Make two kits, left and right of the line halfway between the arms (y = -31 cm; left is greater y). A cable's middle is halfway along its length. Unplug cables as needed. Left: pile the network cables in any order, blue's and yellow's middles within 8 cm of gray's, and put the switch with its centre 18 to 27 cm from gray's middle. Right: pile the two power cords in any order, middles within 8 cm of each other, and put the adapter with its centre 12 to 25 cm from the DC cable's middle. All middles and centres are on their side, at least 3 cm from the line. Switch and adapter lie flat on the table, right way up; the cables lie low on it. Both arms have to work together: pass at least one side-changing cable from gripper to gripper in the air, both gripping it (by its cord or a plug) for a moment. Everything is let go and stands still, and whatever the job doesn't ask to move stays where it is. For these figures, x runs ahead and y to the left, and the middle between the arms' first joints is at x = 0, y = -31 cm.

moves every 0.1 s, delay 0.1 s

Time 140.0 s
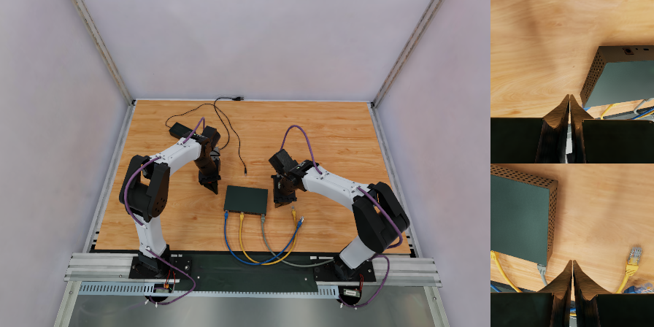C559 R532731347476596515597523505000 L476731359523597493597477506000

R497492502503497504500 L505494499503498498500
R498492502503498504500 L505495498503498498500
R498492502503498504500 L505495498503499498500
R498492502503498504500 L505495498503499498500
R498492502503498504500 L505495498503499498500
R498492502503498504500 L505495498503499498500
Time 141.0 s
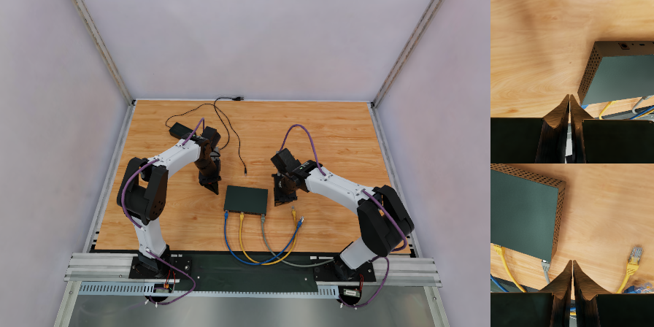C559 R531729347473595517596526507000 L477730358524597495597476506000

hold
hold
hold
hold
R498512501 L502512499
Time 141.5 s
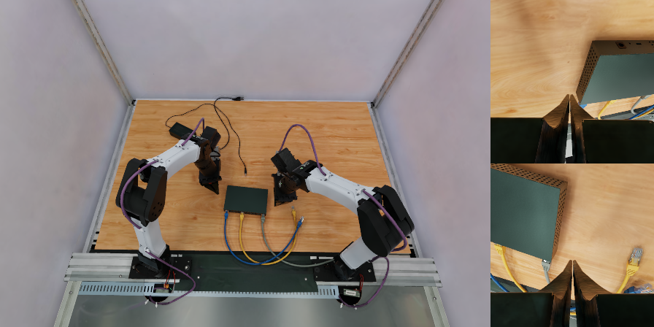C559 R531728347472594517596527508000 L477730358525597496597476506000

R497523503 L504522499
R492526504 L509525499
R487526505499501499500 L514523500
R482517506 L518518501
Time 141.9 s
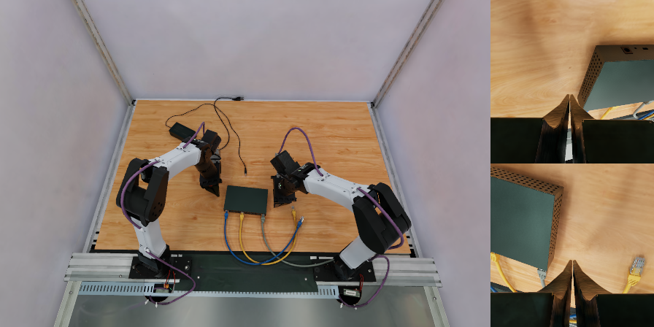C559 R531733348472595517596527508000 L478733357525597497597475506000

R480509505 L518514499
R477504504 L517511498
R476500507 L517509499
R479497509501503501500 L512509500
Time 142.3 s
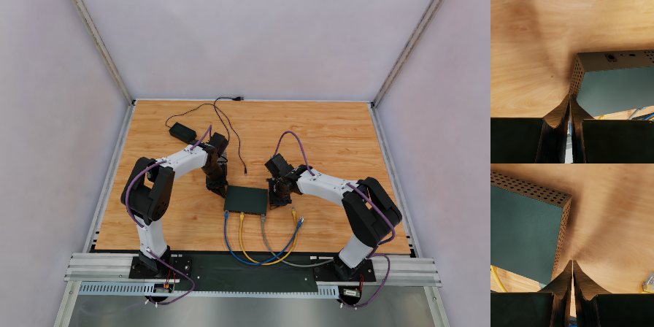C559 R527738347472595515596527509000 L483735357525597497597475505000

R485496510502503501500 L509507502
R473495511503503503500 L495505505
R459494512504502504500 L481504507
R444494514505502506500 L466504508
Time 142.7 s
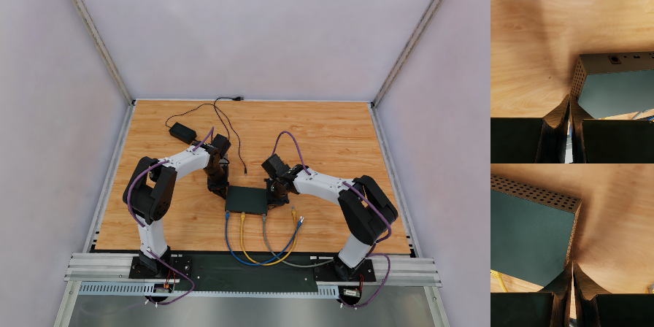C559 R525738348475596515597524508000 L483737356524597496597477506000

R433492515505501509500 L457503508
R445492514505502509500 L469500505
R447493515505503508500 L471496506501504497500
R446493517505503508500 L470495506501504497500
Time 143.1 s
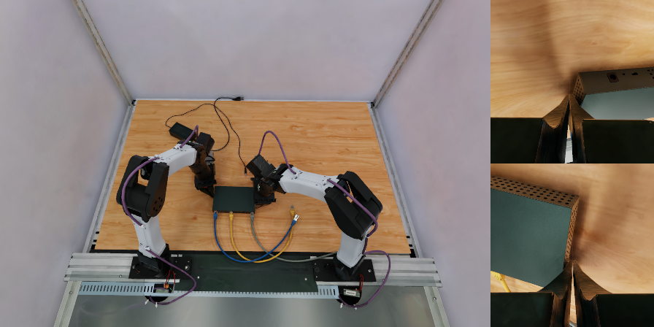C559 R513739349472595517596526511000 L471738359523597496597478511000

R452493516504503508500 L475496504500504497500
R446493518505502509500 L470496507500503497500
R445493519504502509500 L469496508500504497500
R452493518504502508500 L476496506499505497500
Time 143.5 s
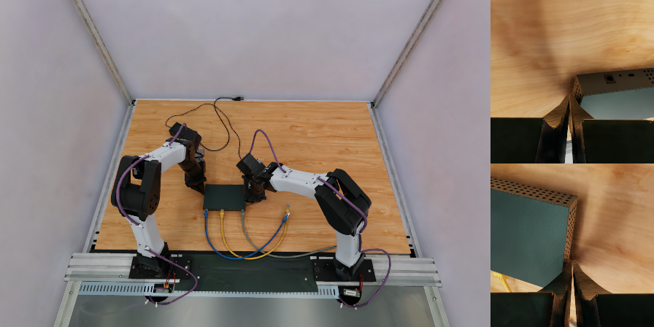C559 R504738352470594519595528511000 L461738362523597498597478511000

R448493521504502508500 L473496512499504497500
R448493521504502508500 L473496518500504497500
R455494519503502507500 L480497517500504497500
R451493522504501508500 L477500520499503497500
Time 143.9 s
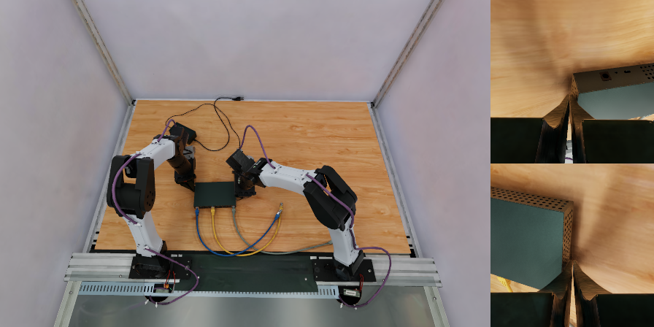C559 R494738358468592521595530511000 L451737365523597499597478511000

R450494522504501508500 L475501520498504497500
R456494520503501507500 L481501516497504497500
R453493523504501508500 L478501520498504497500
R452494523503500508500 L477501521497504497500
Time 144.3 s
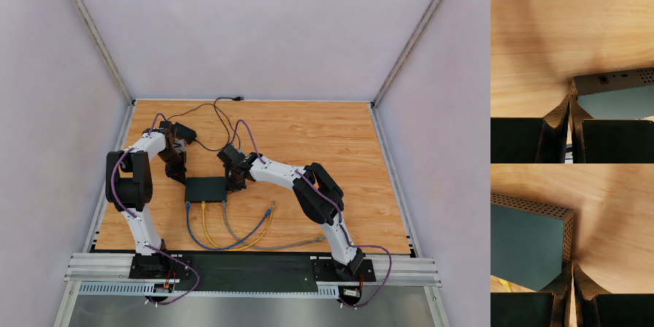C559 R486738364465591523594533512000 L443737371522597500597478511000

R458494519503500507500 L482501517497504497500
R457494520503500507500 L482502517497503496500
R461495517502500507500 L485502512496503496500
R462494517502500506500 L486501513496503496500
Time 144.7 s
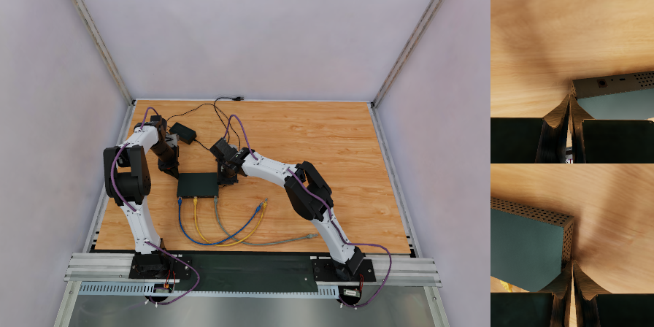C559 R478738371463590525593535512000 L435736378522598500597478511000

R466495514502500507500 L489502511497503496500
R470495511502500506500 L493503507496503496500
R472495508502500506500 L496502505496503495500
R473495508502500506500 L496503505496503495500
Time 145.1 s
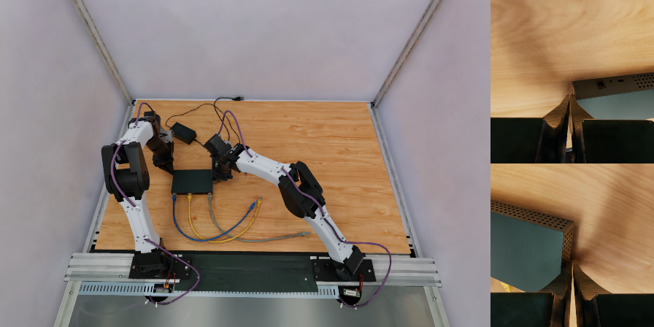C559 R472738375462589526592536513000 L430736382521598500597479510000

R473495508502500506500 L497503504497502496500
R474495507502500505500 L498503503497502496500
R475495507502500505500 L498503503497502496500
R475495507502500506500 L498503504496502495500
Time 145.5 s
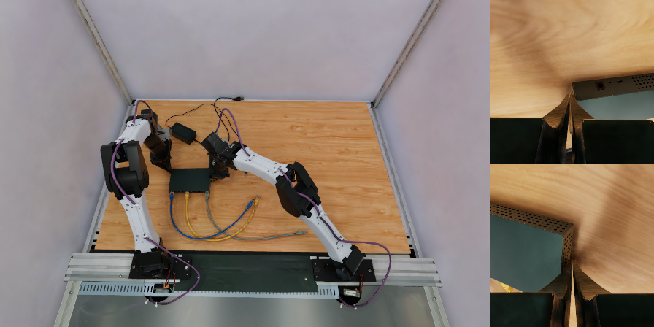C559 R470738377461588526592537513000 L427736384521598500597479510000

R477495506502500506500 L500504503496502495500
R479495504502500506500 L502504501496502495500
R481495502501500505500 L504504498497502495500
R482495501501500505500 L505503498497502496500
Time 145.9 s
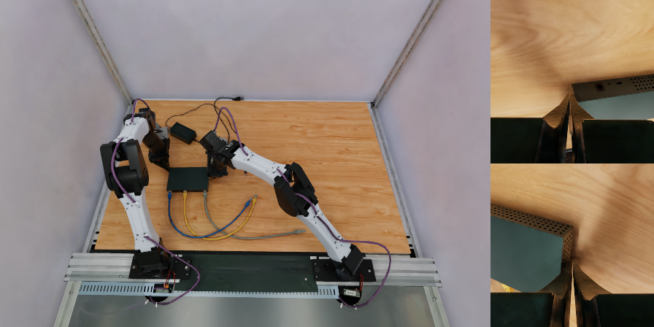C559 R468738379461588526592537513000 L425736386521598500597479510000

R482495501501500505500 L505503498497502496500
R482495501502500505500 L505503498497501496500
R482495501502500506500 L505503498497501496500
R482495501502500506500 L505503498497501496500
R482495501502500506500 L505503498497501496500
R482495501502500506500 L505503498497501496500
R482495501502500505500 L505503498497501496500
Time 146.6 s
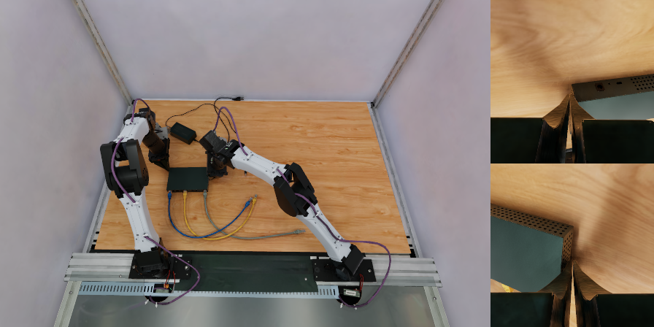C559 R468738379461588526592537513000 L425736386522598499597479510000

R482495501502500505500 L505503498497501496500
R483495501502500505500 L505502498498501496500
R484495500502500505500 L506500497498501496500
R485495500502500505500 L507500497499501497500
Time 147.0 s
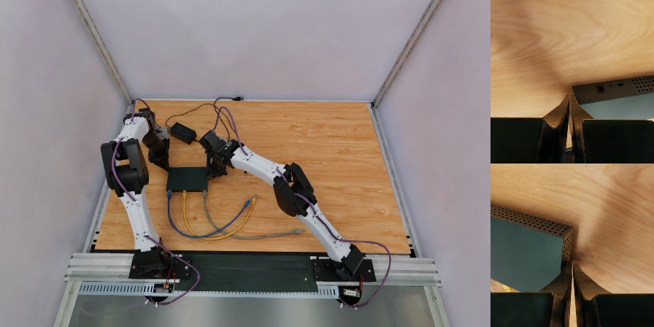C559 R467738379461588526592537513000 L425737386522597498597478509000

R485495500502500505500 L507500498499500497500
R485495500502500505500 L507500498499500497500
R485495500502500505500 L507500497499500497500
R485495500502500505500 L507500497499500497500
R485495500501500505500 L507500497499500497500
R485495500501500505500 L507500497499500497500
R485495500502500505500 L507500497499500497500
R486495500501500505500 L507500497499500497500
R486495499501500505500 L507500497499500497500
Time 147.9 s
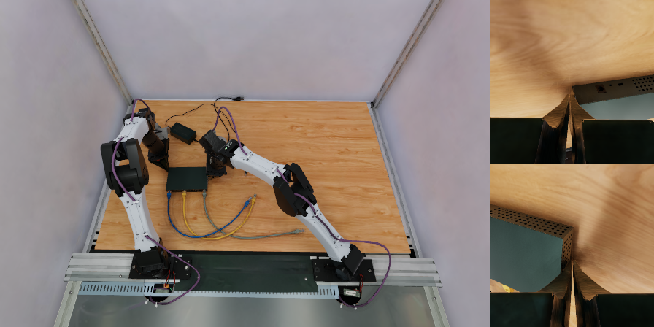C559 R467738379461588526592537513000 L424737386522597498597478509000

R486495499501500505500 L507500497499500497500
R486495499501500505500 L507500498499500497500
R493493500501500505500 L497494494498498497500
R500490500501500505500 L488487491498496498500
R507485494504500504500 L491483481498489499500
R515481488506499502500 L495479472497482502500
R519476479509499499500 L499476467497477506500
R519472473512499496500 L498471472500474509500
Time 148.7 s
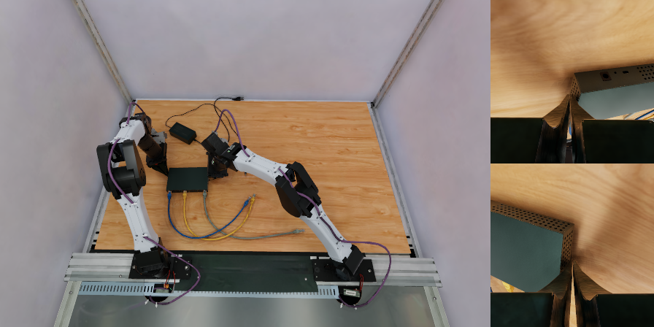C559 R468738377457586528590540515000 L425736379528596494595474519000

R516468472516499495514 L496473477502472511500
R517468473518500493506 L494478478502471513500
R519472477519501492507 L496484483501471514500
R520476479519501491500 L498488487501471515500
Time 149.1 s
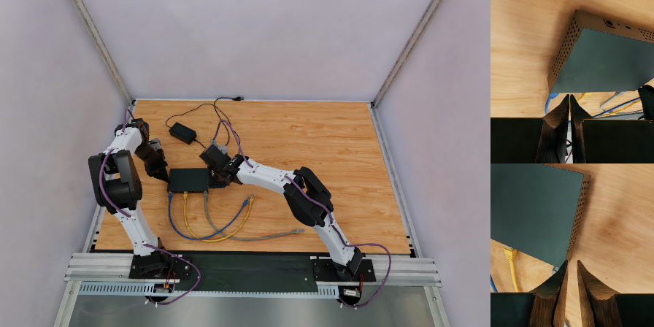C559 R469731365457583536590537522006 L430728367528596496587477543000

R522482481519503489507 L504494493501471516500
R523487483520503488505 L507498497500470517500
R521490484520503488509 L511500502500470518500
R520491485520504487506 L512502506501469518500
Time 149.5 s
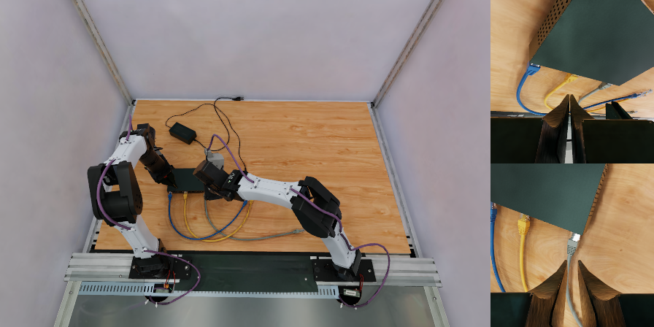C559 R468727355458578547590531530011 L439725361525597497575483563000

R516491487520504487512 L513503507501468519500
R515492488521504487509 L513503507502467519500
R515493488521504487515 L512502509502467519500
R517495490520505487510 L510502510503468518500
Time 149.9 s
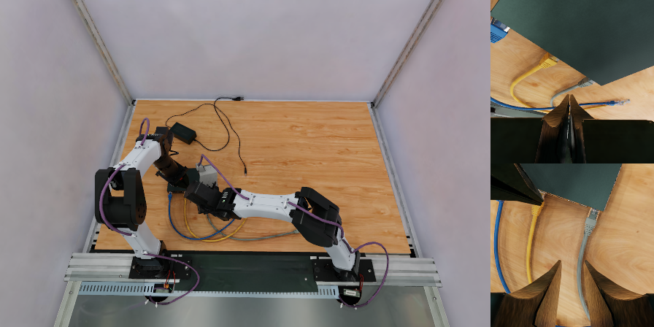C559 R465726346460571558591522536025 L451726358519598495559493580000

R520495498517505488507 L500502513504474516500
R522498503515506488508 L496502513505476516500
R524501507513506487508 L494502514506479515500
R525503507512506487505 L494502513506481515500
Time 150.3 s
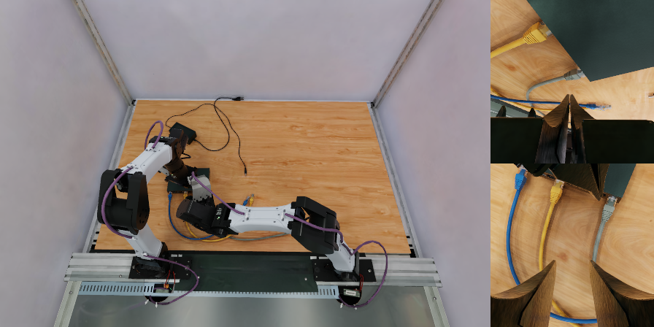C559 R462724340460564566591517538038 L459727357515599493541500591000

R524505506511505487500 L494501513507484514500
R523506505509504487500 L489500514507487514500
R523508506508504487505 L487500515507488514500
R524509507508504487505 L486500515507490513500
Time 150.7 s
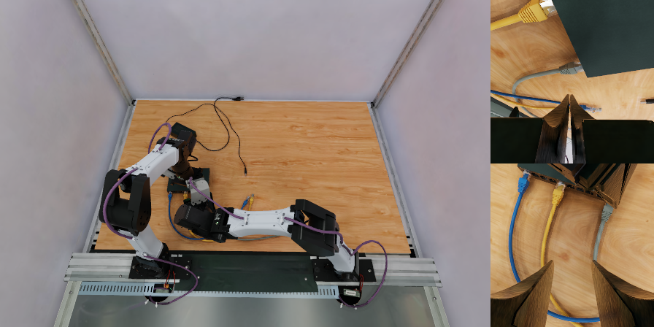C559 R462722338462561570591514538041 L464727357512599493530503595000

R523509507508504486500 L487500514507490513500
R522510505508504486500 L488500514507491513500
R522511505508504486500 L487499514507491513500
R523509508507504487500 L484499514507493512500
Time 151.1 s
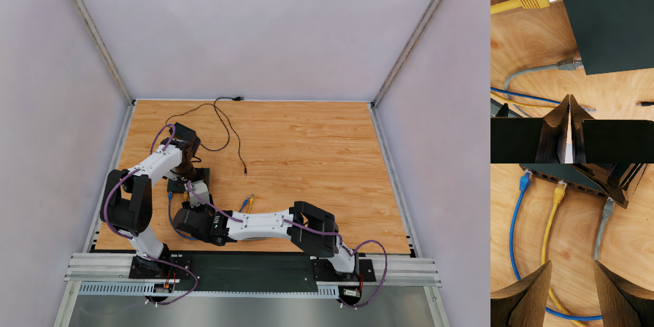C559 R461722337462559571592512538045 L466727356511599492523505597000

R523507511506504488500 L481499515508495512500
R523506512506504488500 L480499515508496512500
R523506512506504488500 L480499515508497512500
R523506512506504488500 L480499514508498511500
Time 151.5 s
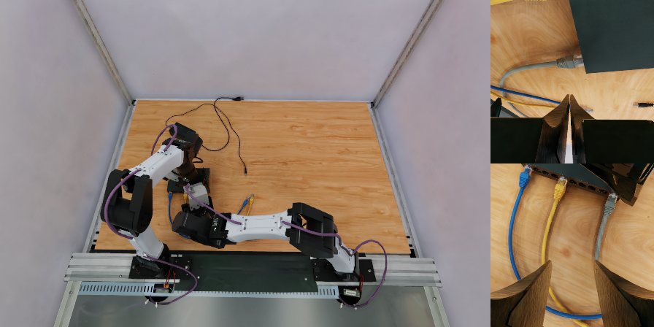C559 R461723336463559572592511539045 L467727356510599492520506598000

R523506512505504488500 L480499515508498511500
R523506512505504488500 L479499514508499511500
R523506512505504488500 L479499515508499511500
R523506512505504488500 L480499514508499511500
R523506512505504488500 L480499515508499511500
R523506511505504488500 L480499514508499511500
R522507510505503489500 L479499515508499511500
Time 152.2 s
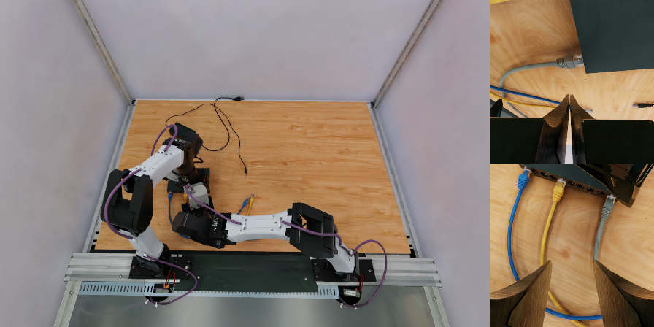C559 R462723337464558573592510538045 L467727356510599492519506598000

R519507507503502490500 L479499515508499511500
R517507505502502491500 L479499515508499511500
R516507505502502491500 L479499514508499511500
R516507505502502492500 L480499514508499511500
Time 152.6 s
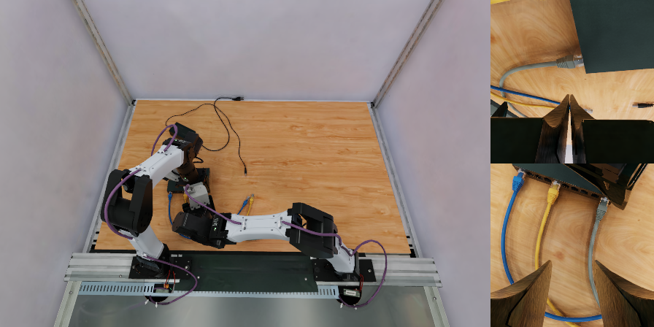C559 R463722337466557574592507538045 L467727357510599492519506598000

R515507505502502492500 L481499514508499511500
R515507504501502492500 L482498514507499510500
R515507504501502492500 L482498514507499510500
R515507504501502492500 L483498514507499509500
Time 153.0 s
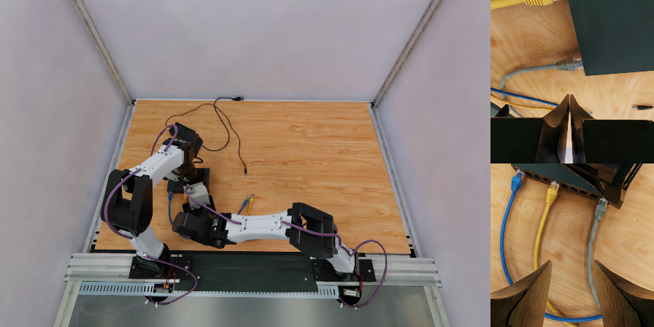C559 R463723337466557575593506537045 L466728357509599493519505598000

R515507504501502492500 L483498513507499509500
R514507504501502493500 L483498513507499509500
R513506504501501493500 L483498513507499509500
R511505504501501494500 L483498513507499509500
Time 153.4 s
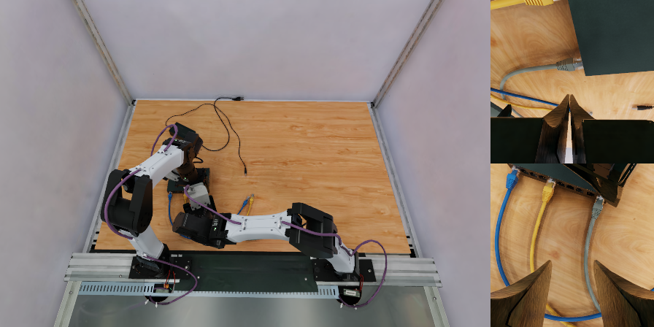C559 R464723338467558575593504537045 L466728357509599493519505598000

R511505504501501495500 L483498513507498509500
R511505504501501495500 L484498513507499509500
R511505504501501495500 L487498511506499507500
R511505504501502495500 L489499511505499506500
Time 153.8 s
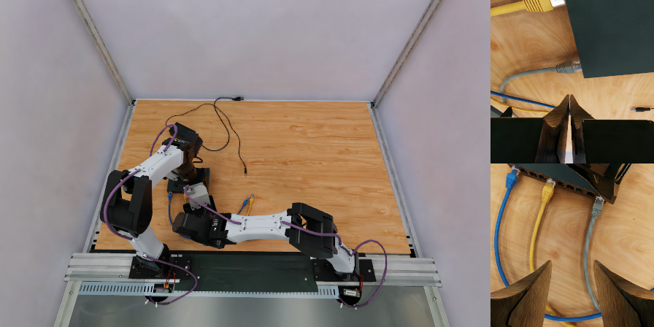C559 R464723338467558575593504537045 L465727357506600494519504598000

R511504504501502495500 L490499510505499506500
R511505504501502495500 L490499510505499506500
R511513506501499495500 L491507508505500506500
R512521508501496495500 L492514506505500505500
R512528509501494495500 L492518505505500505500
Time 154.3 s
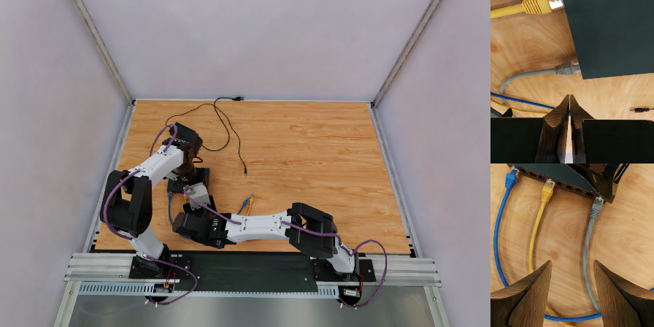C559 R464724338467557575592503538045 L465728358505600496519503598000

R511531510500493496500 L490521504503500506500
R505524507499494499500 L491518506504500506500
R501520504499495500500 L491517508504500506500
R500519502499496500500 L491519505502500506500
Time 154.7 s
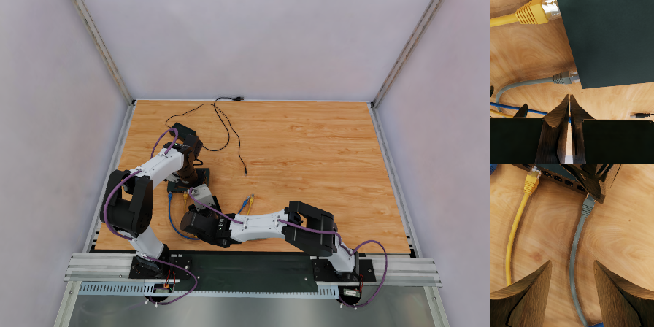C559 R467731340466558574591499542045 L465731358506600497519501598000

R501519501499497499500 L491520504502500506500
R503520500 L490518504501500506500
R505521501 L490516503500500506500
R506517500 L490513503500500506500
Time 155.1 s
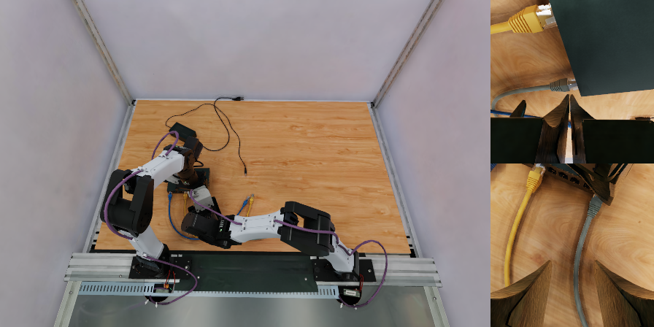C559 R466734341464557574590500544045 L465734358506600499519500598000

R506514500 L490511503500500506500
R506510500 L490510502501500506500
R506509500 L490510502500500506500
R507509500498499498460 L490510502500500506500
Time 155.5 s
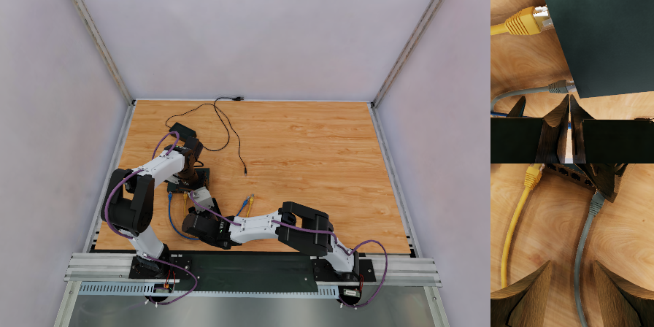C559 R466736341464556574590500544045 L465734358506600499519500598000

R507509500498499498460 L490510502500500506500
R507508500498499498468 L490510501500500507500
R505506500498499498494 L490510501500500507500
R505506500498499498495 L490510502500500506500
